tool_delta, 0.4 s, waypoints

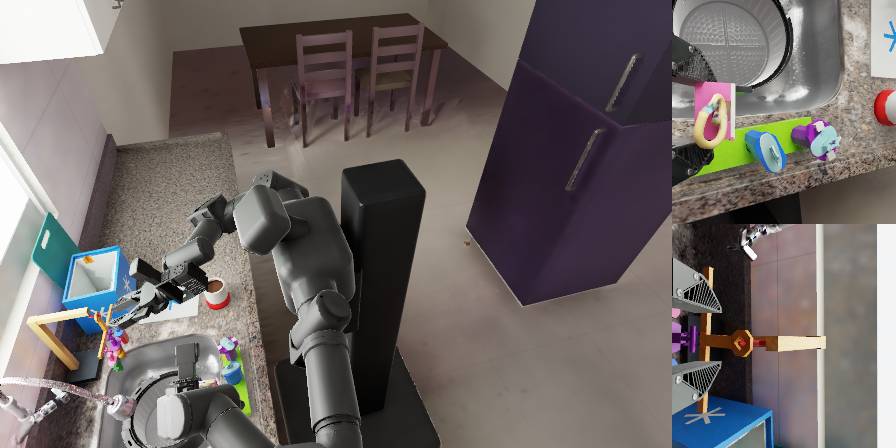R -601 934 627, -88 42 -21, -23 -1 97, 46. L -332 1027 451, -9 86 50, 98 0 17, 47. Camera 1164, 0 69 73, 100 0 0

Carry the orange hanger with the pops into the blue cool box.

R500500500500500500499 L485533510501500500454
